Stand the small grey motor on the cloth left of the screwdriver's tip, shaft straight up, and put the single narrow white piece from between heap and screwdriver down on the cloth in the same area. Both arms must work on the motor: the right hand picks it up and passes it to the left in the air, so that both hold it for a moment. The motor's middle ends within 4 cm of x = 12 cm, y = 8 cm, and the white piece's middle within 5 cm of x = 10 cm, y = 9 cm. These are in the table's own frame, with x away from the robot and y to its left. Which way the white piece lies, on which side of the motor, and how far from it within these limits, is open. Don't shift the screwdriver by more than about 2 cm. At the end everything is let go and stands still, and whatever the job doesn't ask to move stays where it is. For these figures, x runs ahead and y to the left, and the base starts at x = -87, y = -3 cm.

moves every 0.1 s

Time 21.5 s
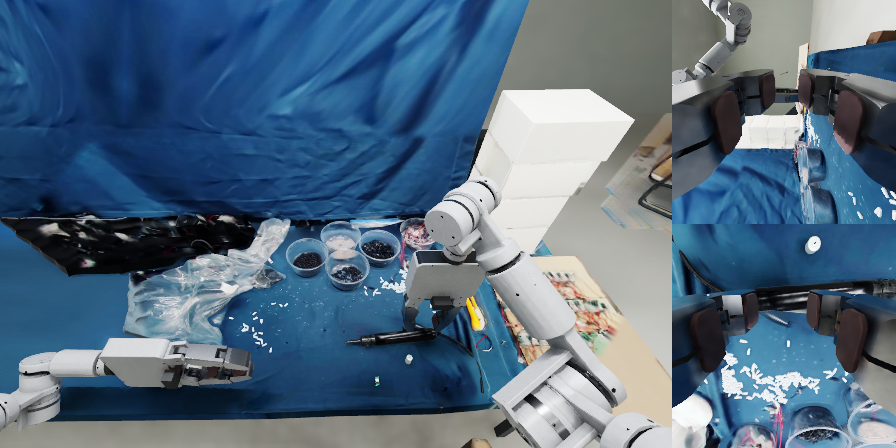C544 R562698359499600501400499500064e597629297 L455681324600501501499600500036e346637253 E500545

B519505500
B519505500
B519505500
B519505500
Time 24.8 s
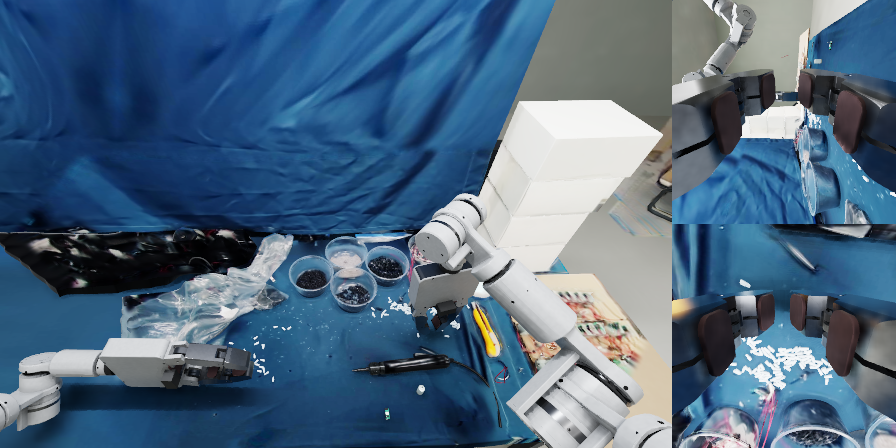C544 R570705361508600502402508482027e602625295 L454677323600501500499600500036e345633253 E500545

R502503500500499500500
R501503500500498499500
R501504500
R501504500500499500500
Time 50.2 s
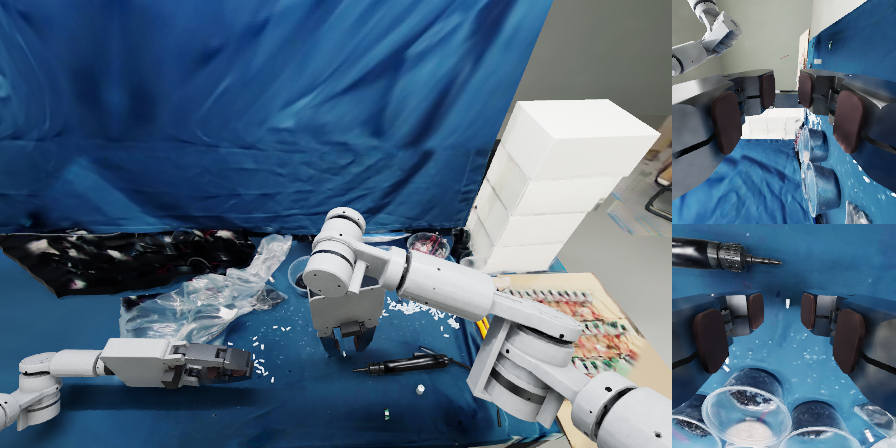C544 R511700344505600501401505485050e575605308 L454677323600501500499600500036e345633253 E500545

R499500503
R499501502500499499500
R498500501
R497500501
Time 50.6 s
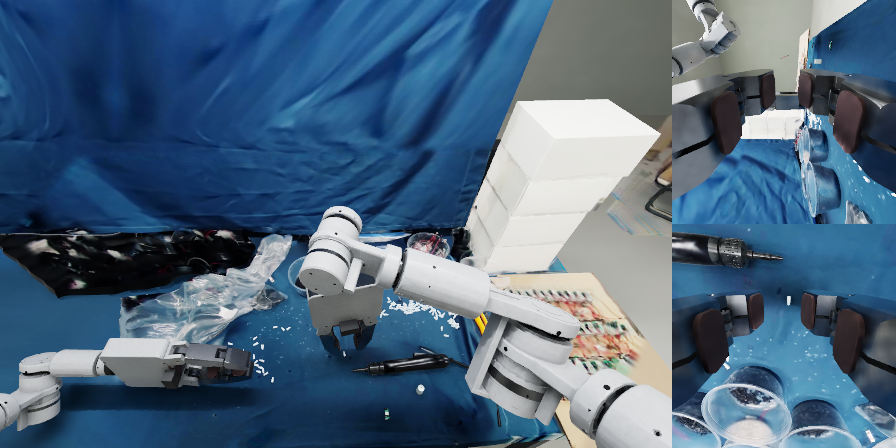C544 R510700345506600501401507484050e574604308 L454677323600501500499600500036e345633253 E500545

hold
hold
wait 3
R505503502501498500481
R509505504501496499481
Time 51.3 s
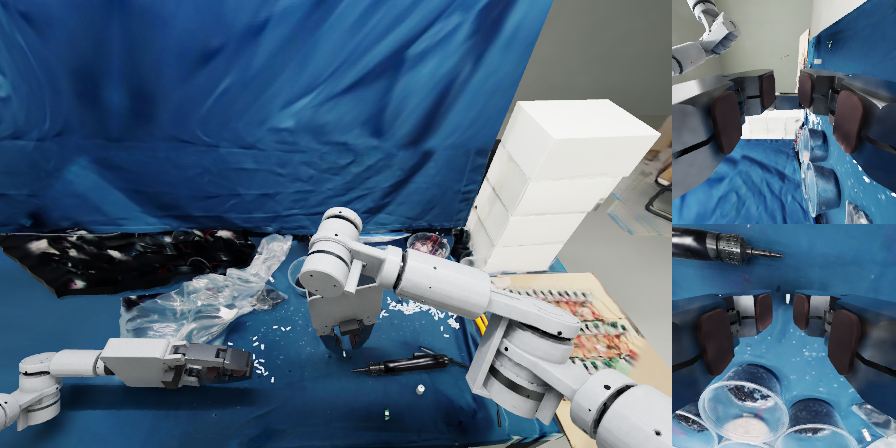C544 R511700346506600502402507482031e575604308 L454677323600501500499600500036e345633253 E500545

R510506504500496498500
R508506504500496499500
R508505504500497499500
R508505503500498499500
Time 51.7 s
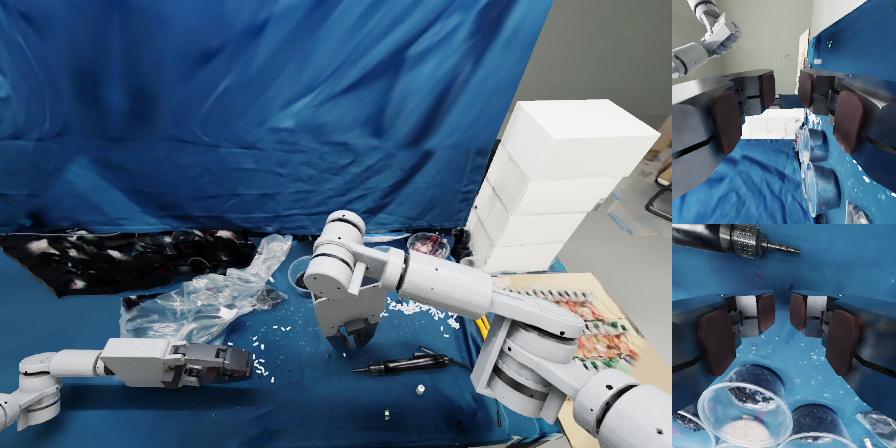C544 R514703348508600502403509476026e576605308 L454677323600501500499600500036e345633253 E500545

R505504502500498500500
R504505502500498499500
R502506501500498499500
R502505500501498500500
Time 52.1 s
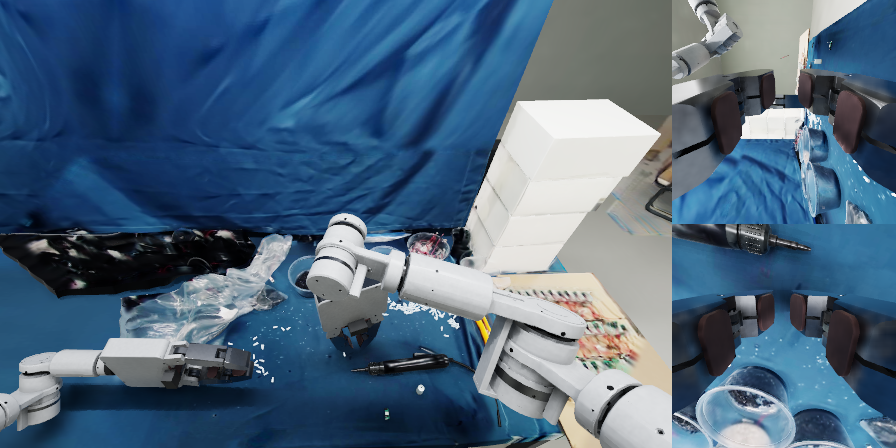C544 R516705348509600503404509473028e577605308 L454677323600501500499600500036e345633253 E500545

R501505500501498500500
R502505500500498499500
R502504501
R501504500
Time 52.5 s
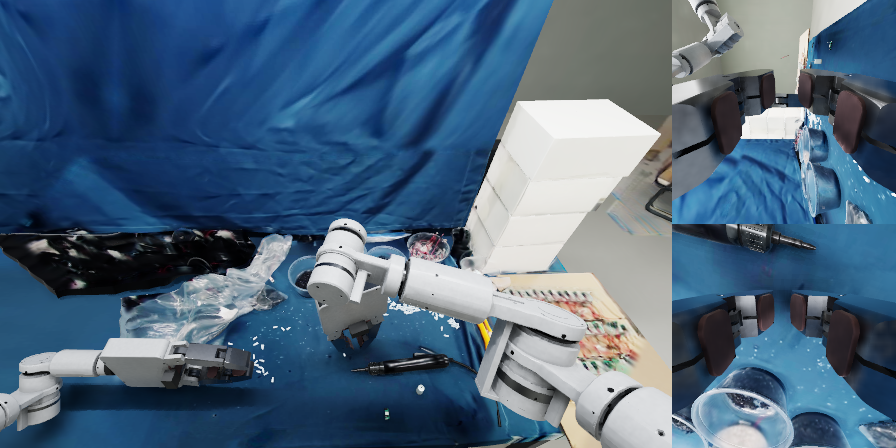C544 R516707349510599504405510471028e578606308 L454677323600501500499600500036e345633253 E500545

R501504500500499500500
R501503500500498499500
R501503500
R501503501
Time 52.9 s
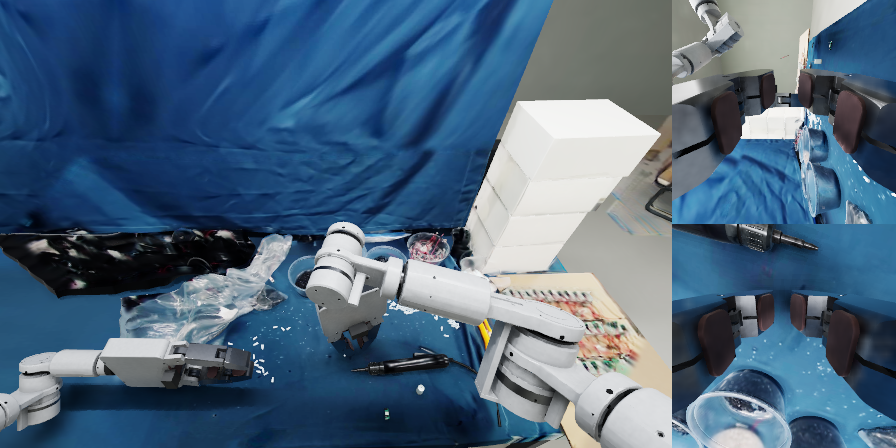C544 R517708349510599504405511469028e577606307 L454677323600501500499600500036e345633253 E500545

R501502500500499500500
R501502500
R500502500
R501502500500499500500
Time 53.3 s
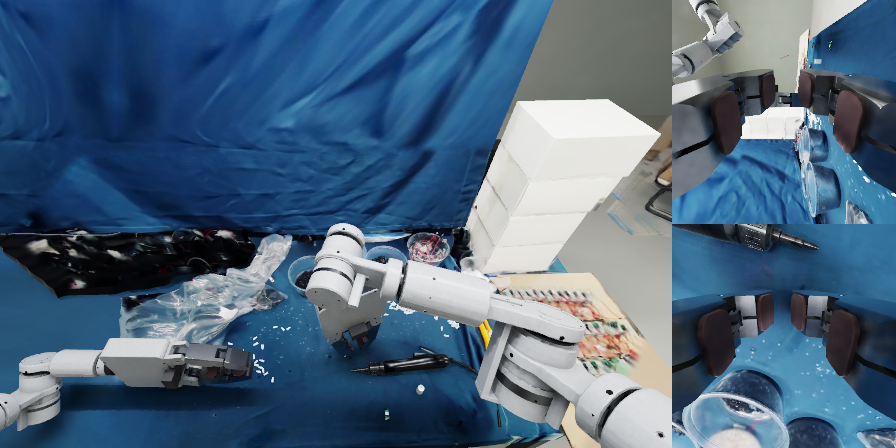C544 R516709349510599504406511468029e577607307 L454677323600501500499600500036e345633253 E500545

R501503500
R501503500
R501502500500499499500
R501502500
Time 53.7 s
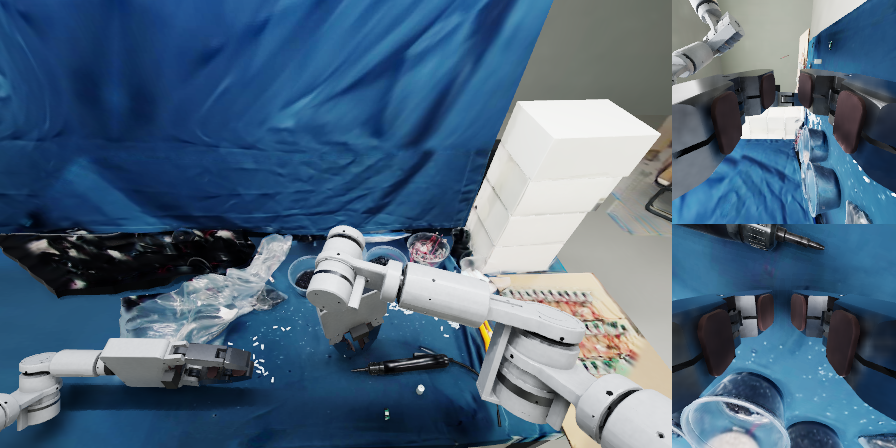C544 R517710349511599504406512467029e577607307 L454677323600501500499600500036e345633253 E500545

R501503500
hold
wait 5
R500501500
hold
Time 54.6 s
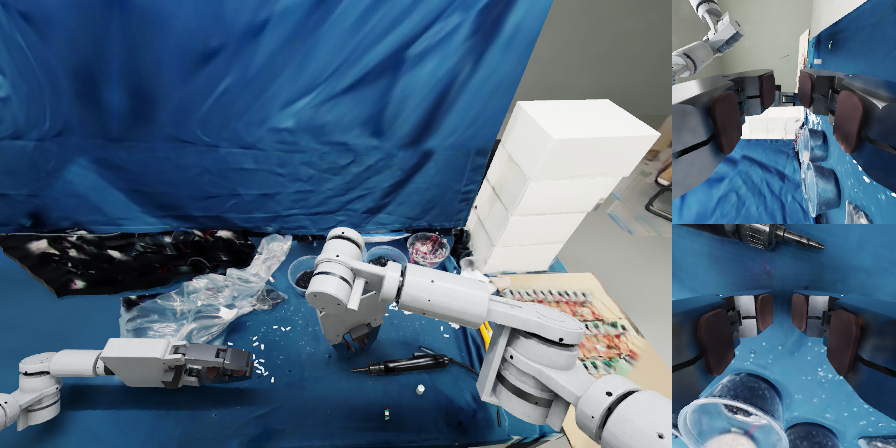C544 R517711349511599504406512467031e577607307 L454677323600501500499600500036e345633253 E500545

R500501500
hold
R500501500
hold
R500501500
hold
R500501500
R499501500
R499501500
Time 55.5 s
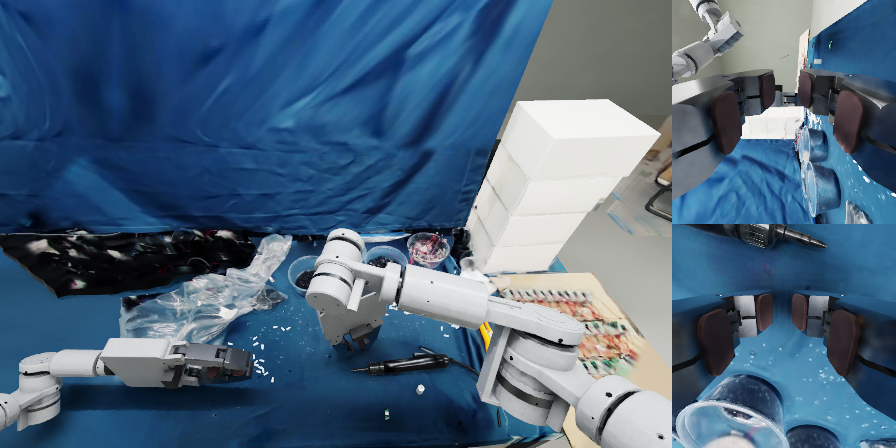C544 R517712349511599504406512467031e577607307 L454677323600501500499600500036e345633253 E500545

R500501500
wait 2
R500499500
R500498500
hold
R497499499
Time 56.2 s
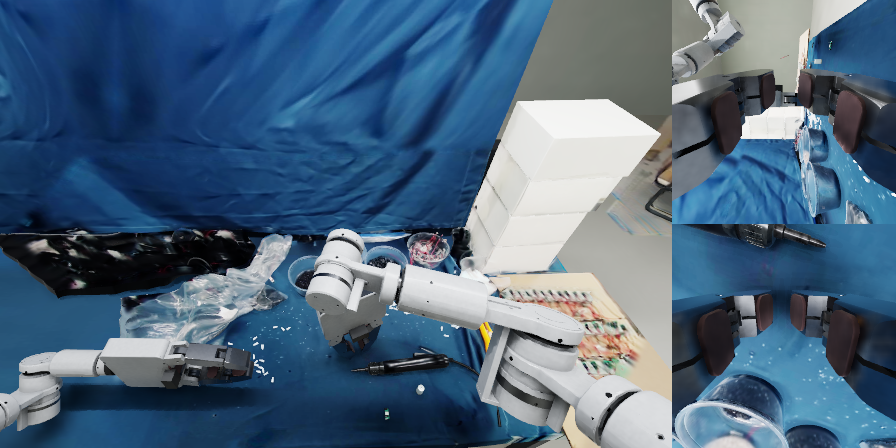C544 R517712349511599504406512467030e577607307 L454677323600501500499600500036e345633253 E500545

R495500498500499500500
R493500497
R491500496
R491500496
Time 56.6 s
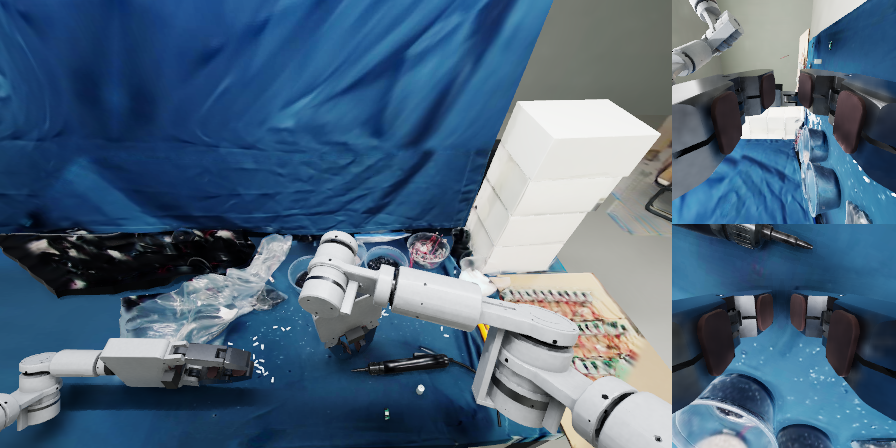C544 R514712348511599504407512466029e574607306 L454677323600501500499600500036e345633253 E500545

R491499497
R490499497
R489500496
R493500497
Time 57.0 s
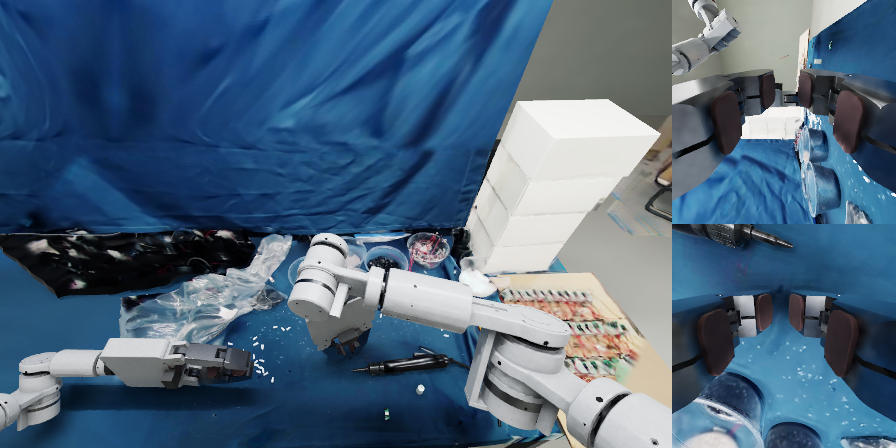C544 R511711347511599504407512466029e571606305 L454677323600501500499600500036e345633253 E500545

R493500497
R492500497
R492500497
R492500497
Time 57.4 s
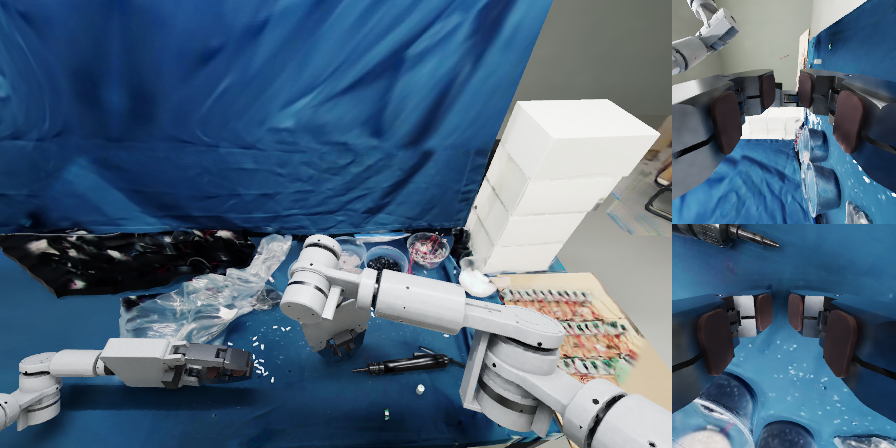C544 R507711346511599505407512466029e568605305 L454677323600501500499600500036e345633253 E500545

R493500497
R494499498
R494499498e496494502
R494500498e497494502
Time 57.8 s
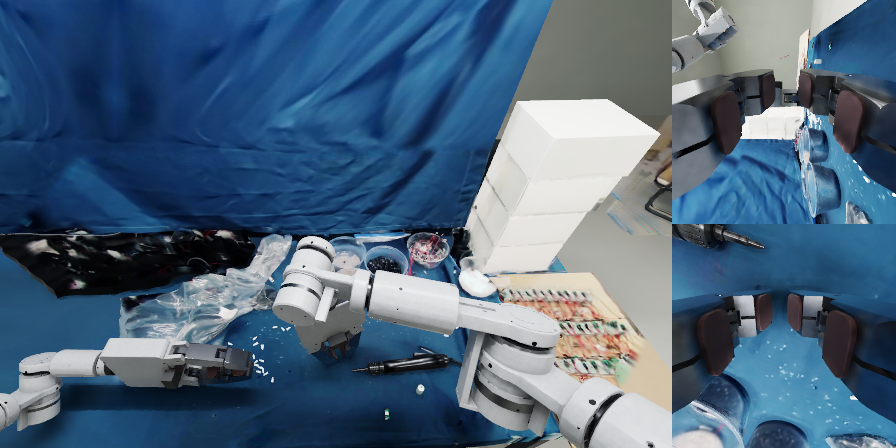C544 R505711344511599504407512466029e566604304 L454677323600501500499600500036e345633253 E500545

R496500499
R496500499
R496500499
R497500499
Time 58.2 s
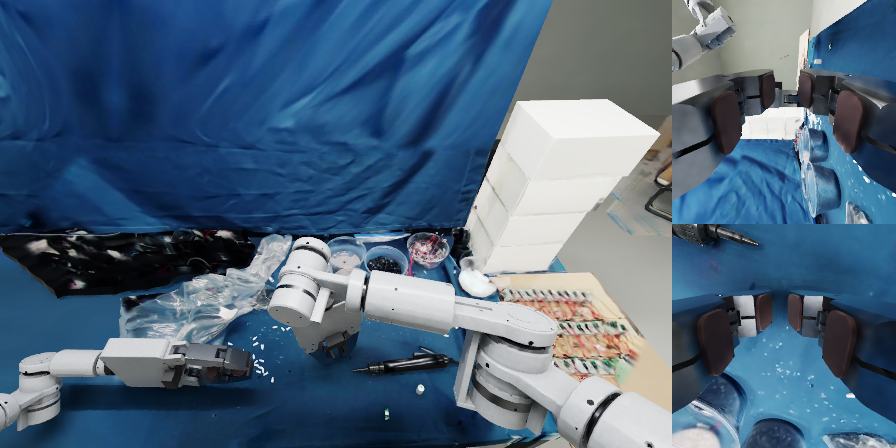C544 R503711344511599505407512466029e564603304 L454677323600501500499600500036e345633253 E500545

R497500498
R496500498
R498499499
R498499499
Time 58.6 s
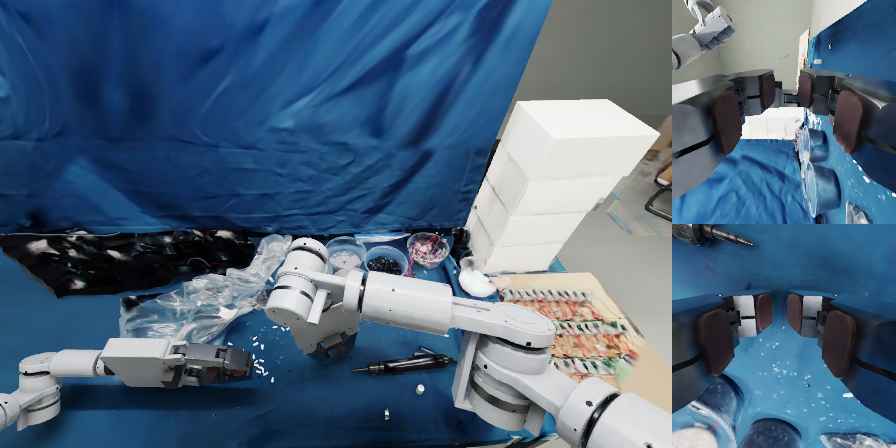C544 R502711344511599505407512466029e563603304 L454677323600501500499600500036e345633253 E500545

R498500500
R498500500
R498500499
R498500499
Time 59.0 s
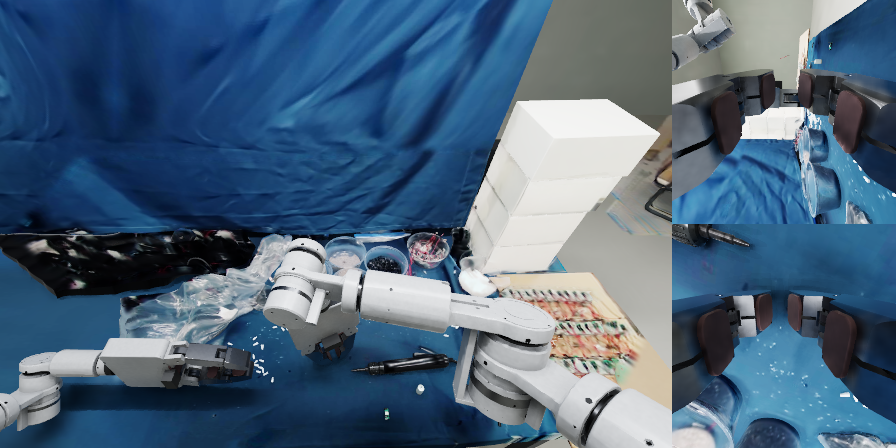C544 R501711343511599505407512466029e563601305 L454677323600501500499600500036e345633253 E500545

R498500499
R499500500
R498500500
R497500499
